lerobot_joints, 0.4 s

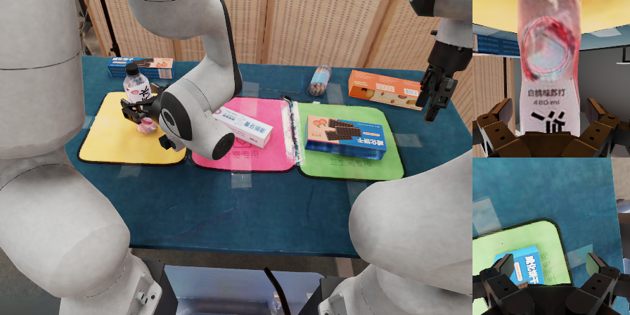R joints -10 1 -8 -132 -3 116 41, 410 -392 179, -29 5 -95, -93 21 30, 85. L joints -34 18 13 -153 104 105 -36, 457 311 120, 62 77 -15, -78 63 1, 85. Camera -172 6 664, 63 4 -77, 9 -100 2
{"right_j1.pos": -9.8, "right_j2.pos": 1.2, "right_j3.pos": -8.0, "right_j4.pos": -132.3, "right_j5.pos": -2.7, "right_j6.pos": 116.2, "right_j7.pos": 41.2, "right_grip.pos": 100, "left_j1.pos": -34.3, "left_j2.pos": 18.2, "left_j3.pos": 12.7, "left_j4.pos": -152.7, "left_j5.pos": 104.4, "left_j6.pos": 105.5, "left_j7.pos": -36.1, "left_grip.pos": 100}

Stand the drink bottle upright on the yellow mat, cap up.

{"right_j1.pos": -9.8, "right_j2.pos": 1.2, "right_j3.pos": -8.0, "right_j4.pos": -132.3, "right_j5.pos": -2.7, "right_j6.pos": 116.2, "right_j7.pos": 41.2, "right_grip.pos": 100, "left_j1.pos": -36.7, "left_j2.pos": 14.2, "left_j3.pos": 9.3, "left_j4.pos": -155.0, "left_j5.pos": 99.0, "left_j6.pos": 103.0, "left_j7.pos": -34.2, "left_grip.pos": 100}
